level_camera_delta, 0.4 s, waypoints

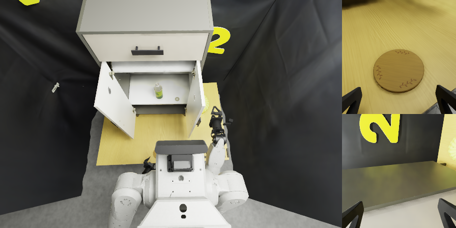R 281 1065 391, 1 34 94, 4 94 -34, 89. L -162 1557 116, 42 42 81, 88 4 -48, 89. Camera 1607, -1 94 33, 100 1 0

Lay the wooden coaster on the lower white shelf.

R500498499500500500501 L500527509500499501500
